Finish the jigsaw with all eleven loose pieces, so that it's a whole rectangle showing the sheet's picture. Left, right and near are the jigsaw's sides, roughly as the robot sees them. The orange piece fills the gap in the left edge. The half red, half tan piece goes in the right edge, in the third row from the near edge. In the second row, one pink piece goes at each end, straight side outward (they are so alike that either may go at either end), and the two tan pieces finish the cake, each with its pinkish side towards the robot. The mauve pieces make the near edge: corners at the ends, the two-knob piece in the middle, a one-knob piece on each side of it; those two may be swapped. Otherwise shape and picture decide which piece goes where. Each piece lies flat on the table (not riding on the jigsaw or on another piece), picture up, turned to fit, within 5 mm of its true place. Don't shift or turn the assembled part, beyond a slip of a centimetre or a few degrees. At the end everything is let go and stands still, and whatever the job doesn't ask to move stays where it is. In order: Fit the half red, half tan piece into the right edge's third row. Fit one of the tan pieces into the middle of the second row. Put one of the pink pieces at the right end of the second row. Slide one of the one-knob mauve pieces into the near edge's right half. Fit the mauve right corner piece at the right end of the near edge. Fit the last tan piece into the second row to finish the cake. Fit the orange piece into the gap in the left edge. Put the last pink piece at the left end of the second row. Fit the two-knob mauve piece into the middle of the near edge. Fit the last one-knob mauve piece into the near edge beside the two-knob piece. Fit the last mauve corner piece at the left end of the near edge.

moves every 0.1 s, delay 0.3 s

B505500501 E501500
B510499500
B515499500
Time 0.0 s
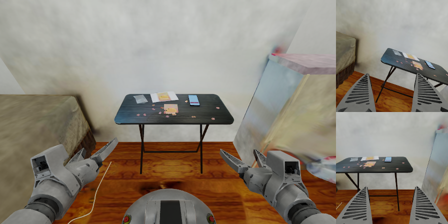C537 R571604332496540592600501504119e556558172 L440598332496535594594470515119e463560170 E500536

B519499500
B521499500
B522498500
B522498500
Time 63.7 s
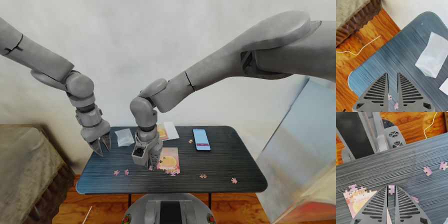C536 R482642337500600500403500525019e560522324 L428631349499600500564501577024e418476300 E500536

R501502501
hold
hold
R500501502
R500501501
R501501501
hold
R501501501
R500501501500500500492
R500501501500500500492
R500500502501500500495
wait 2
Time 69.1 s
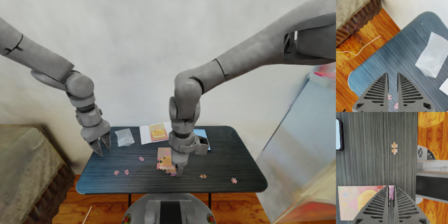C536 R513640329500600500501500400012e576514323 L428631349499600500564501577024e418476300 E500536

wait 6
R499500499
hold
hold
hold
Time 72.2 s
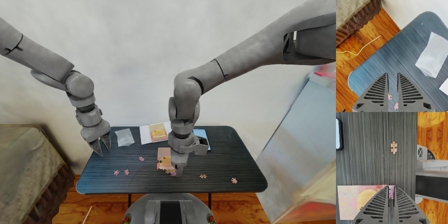C536 R513641328499600499501499400012e576514323 L428631349499600500564501577024e418476300 E500536

hold
hold
hold
hold
hold
R501500501
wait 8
R500500500500500500520
R500500500500500500520
R500500500500500500511
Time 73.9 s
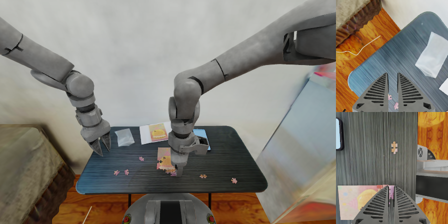C536 R513641329499600499501499400012e576514323 L428631349499600500564501577024e418476300 E500536

hold
hold
hold
R500496500
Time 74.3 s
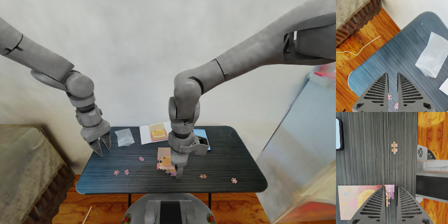C536 R513641329499600499501499400031e577514323 L428631349499600500564501577024e418476300 E500536

R500493500
R507489499500500501489
R513486498500500501489
R530489499501500500495
R546494499
R551499497
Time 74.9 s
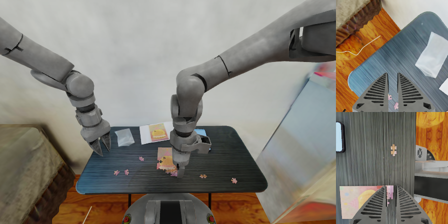C536 R515637328499600499502499400018e581512321 L428631349499600500564501577024e418476300 E500536

R549501497
R535504498
R520505499
R508506500
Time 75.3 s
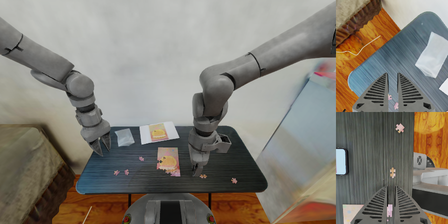C536 R536637327500600500502500400019e595509316 L428631349499600500564501577024e418476300 E500536

R502506499
R499505499
R499505500
R499505501
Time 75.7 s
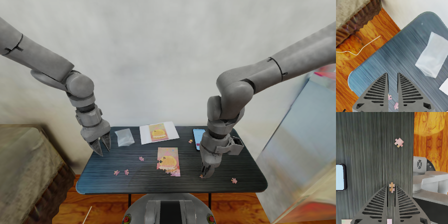C536 R541639327499600500502500400019e602509312 L428631349499600500564501577024e418476300 E500536

R500504502
R500503501
hold
hold
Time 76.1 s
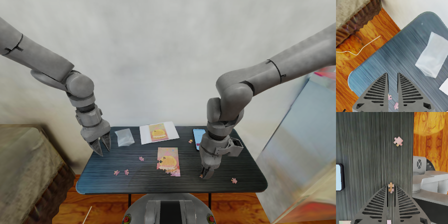C536 R541640327499600500502500400019e602510312 L428631349499600500564501577024e418476300 E500536

hold
R499502501500499500500
R499502500500498500500
R499502499
R499503499
R499503499
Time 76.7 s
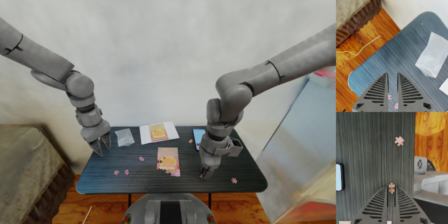C536 R540640327499600501503501400019e602510312 L428631349499600500564501577024e418476300 E500536

hold
hold
hold
R500501501
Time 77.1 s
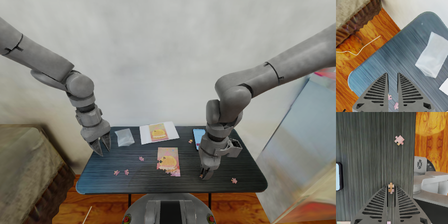C536 R540641327499600500503500400019e601511312 L428631349499600500564501577024e418476300 E500536

R500502501
hold
hold
hold
hold
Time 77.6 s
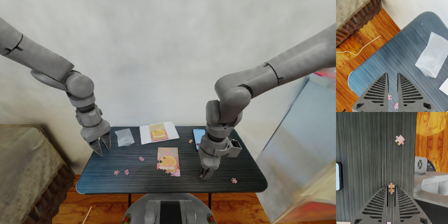C536 R540642327499600500503500400019e601511312 L428631349499600500564501577024e418476300 E500536

hold
hold
hold
hold
R500501500
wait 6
R500500500
R500500500500499500492
R500500500500499500492
R500499500500500500495
R500499499
hold
hold
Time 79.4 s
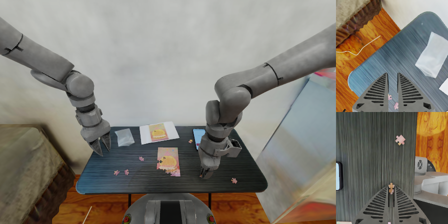C536 R540642327499600500504500400012e601511312 L428631349499600500564501577025e418476300 E500536

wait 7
R500496501
R500492501
R492491501
R483493502
R464495507
R449497508
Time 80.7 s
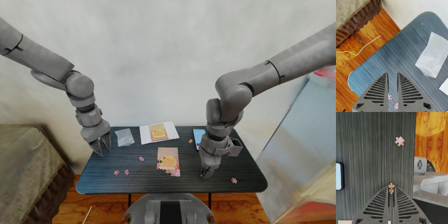C536 R539639326499600500503500400012e599510314 L428631349499600500564501577025e418476300 E500536

R442500508500500500500
R442502507
R441503507
R440503507499500499500
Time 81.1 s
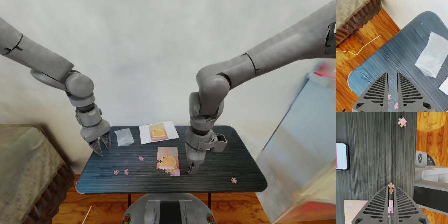C536 R521636330498600500502500400012e585511319 L428631349499600500564501577025e418476300 E500536

R456504504
R471505500
R486506498
R494506498e492495500
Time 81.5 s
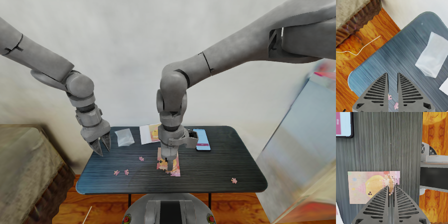C536 R500637333499600500502500400012e567514324 L428631349499600500564501577025e418476300 E500536

R498505498e496492499
R497503501
R498503500
R499503499
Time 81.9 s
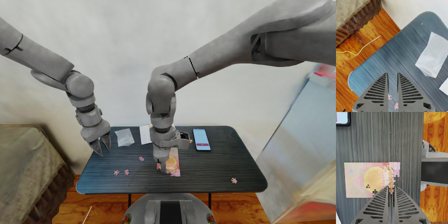C536 R497639333500600500502500400012e561515324 L428631349499600500564501577025e418476300 E500536

R499503499
R499504500
R499503500
R499503500e499497500
R499502500
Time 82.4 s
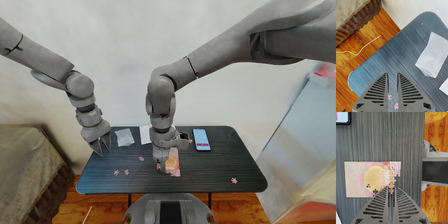C536 R497639333499600500502500400012e560514324 L428631349499600500564501577025e418476300 E500536

R497500500
hold
hold
hold
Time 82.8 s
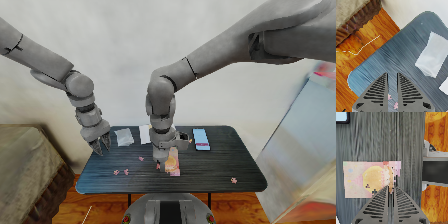C536 R496640333499600500502500400012e560514324 L428631349499600500564501577025e418476300 E500536

hold
hold
hold
hold
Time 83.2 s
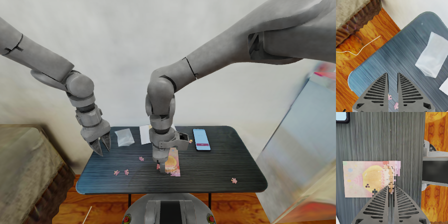C536 R496640332499600499502499400012e560514324 L428631349499600500564501577025e418476300 E500536

R500501500500501500500
R500502499
hold
hold
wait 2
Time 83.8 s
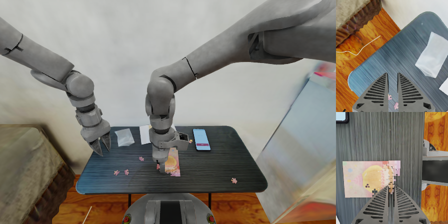C536 R496640333499600500501500400012e560514324 L428631349499600500564501577025e418476300 E500536

hold
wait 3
R500500500500500500520
R500499500500500500520
R500499500500500500512
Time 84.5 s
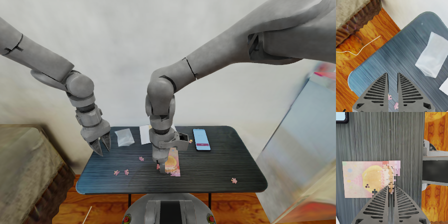C536 R496640332499600500501500400012e560514324 L428631349499600500564501577025e418476300 E500536

hold
hold
hold
R500496500
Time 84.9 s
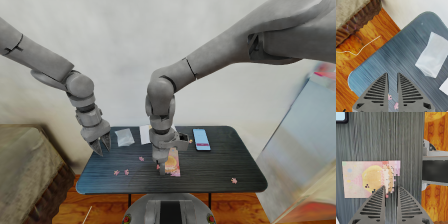C536 R496640332499600499501499400031e560514324 L428631349499600500564501577025e418476300 E500536

R500492500
R500491501
R499491501
R504488505500496500488
R509483510500493500488
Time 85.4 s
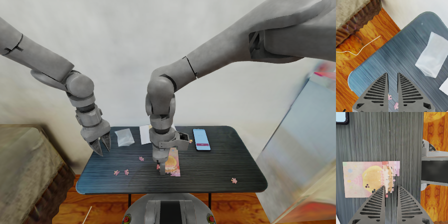C536 R496639332499600500501500400031e560512324 L428631349499600500564501577025e418476300 E500536

R522485528501484501495
R532489541501476501500
R538493544500472500500
R536494545500471501500
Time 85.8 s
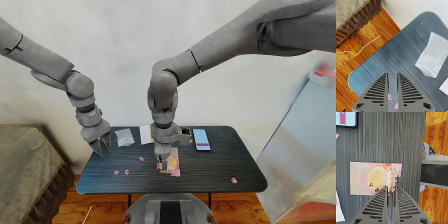C536 R501634337499600500514500401018e564508323 L428631349499600500564501577025e418476300 E500536

R536497546500471501500
R536500547500472501500
R537503547500472501500
R538507545500471500500
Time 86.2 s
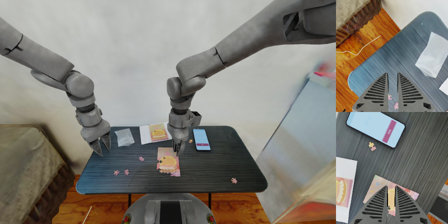C536 R517634355499600499553500415019e575504321 L428631349499600500564501577025e418476300 E500536

R529510531499479500500
R520512518499487500500
R511512508500494499500e493504503
R506511503e490498503
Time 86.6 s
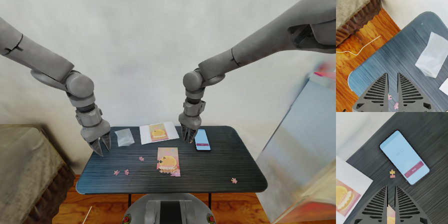C536 R530635373499600500580501440019e581507321 L428631349499600500564501577025e418476300 E500536

R498505502
R499502502
R500502501
R501503501
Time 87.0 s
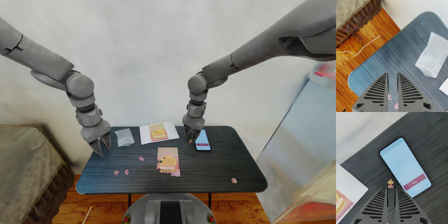C536 R533640375500600499583500445019e580510321 L428631349499600500564501577025e418476300 E500536

R501502501
R501501501e496497501
R502501501e496497501
R500499503
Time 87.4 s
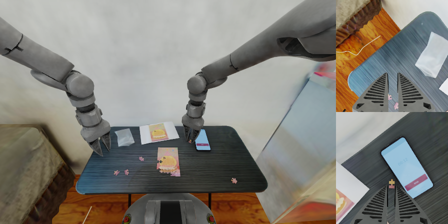C536 R532640375499600499583500445019e580510321 L428631349499600500564501577025e418476300 E500536

R500498503
hold
hold
hold
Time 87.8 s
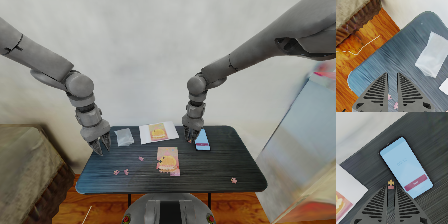C536 R533641375500600500583500444019e579509322 L428631349499600500564501577025e418476300 E500536

R500501500500501500500
R499502499500502500500
R499503499
R499503499
R499503499
R500504499
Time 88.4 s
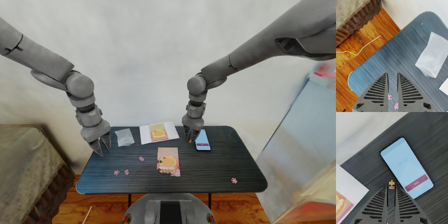C536 R532641375500600500582500443019e579509322 L428631349499600500564501577025e418476300 E500536

R500504499e494497501
R500503499e493496501
hold
R499501501
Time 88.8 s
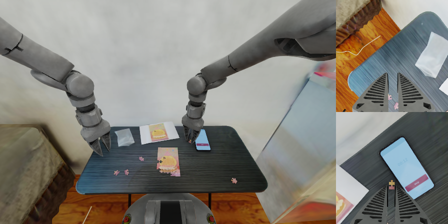C536 R532642375499600499582500443019e578509322 L428631349499600500564501577025e418476300 E500536

hold
hold
R500502499
hold
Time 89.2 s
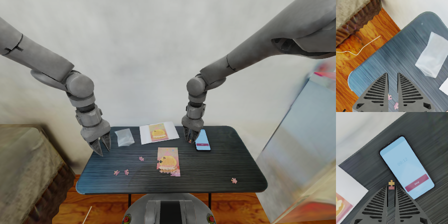C536 R532641375500600500582500443019e577508322 L428631349499600500564501577025e418476300 E500536

hold
hold
R500501499499501500500
R500502499
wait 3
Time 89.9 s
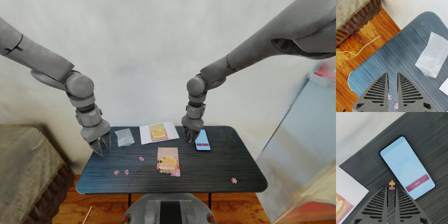C536 R532642375499600499582500442019e577509322 L428631349499600500564501577025e418476300 E500536

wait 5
R501501499
R501500499
R501501499500500500492
R500501499500500500492
R500500499500500500495
R501499500
hold
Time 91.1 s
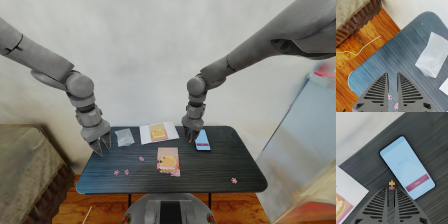C536 R532642375499600499582500442012e577509322 L428631349499600500564501577025e418476300 E500536

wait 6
R501496500
R501492500
R501489501
R500489500
R493490495500504500500
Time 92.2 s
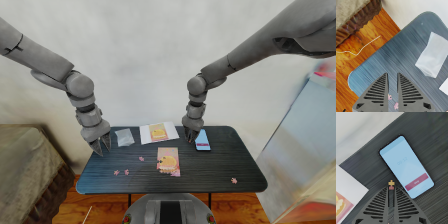C536 R532640375499600499582500442012e577507322 L428631349499600500564501577025e418476300 E500536

R486492491500507500500
R470493481500516500500e481483500
R458495472500524500500e473482500
R453497470500527499500
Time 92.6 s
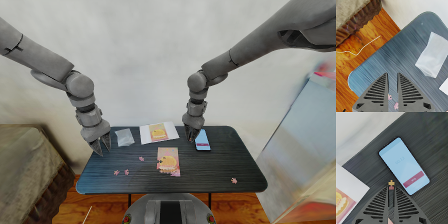C536 R531637373499600499578500438012e576504321 L428631349499600500564501577025e418476300 E500536

R454499469500528499500
R456501468501527499500
R457502467501527498500
R459505468500526498500
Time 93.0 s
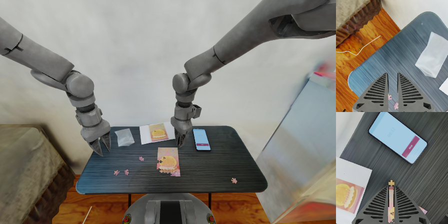C536 R512635361498600499549500413012e566500321 L428631349499600500564501577025e418476300 E500536

R459506469499525499500
R471507478500518499500
R483507486500510499500
R491508493500504500500
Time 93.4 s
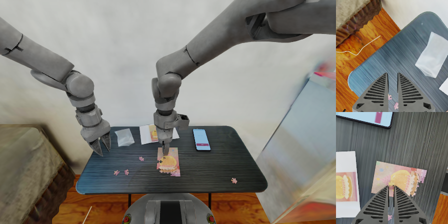C536 R494635348498600500512500401012e555503321 L428631349499600500564501577025e418476300 E500536

R495508497e500515503
R497507498e502514503
R499506500
R498504501
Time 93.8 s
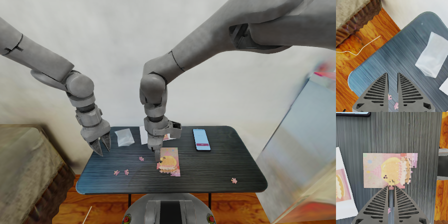C536 R490638344499600500503500400012e550508322 L428631349499600500564501577025e418476300 E500536

R497503502
R497502502
R498502502
R498501502
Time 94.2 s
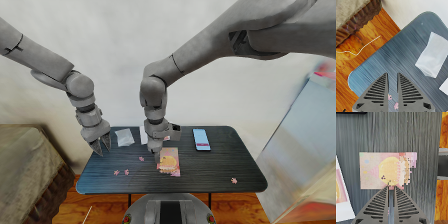C536 R490640344499600499502499400012e551510322 L428631349499600500564501577025e418476300 E500536

R498501502e500507501
R498501502e500506501
R498501501
hold
hold
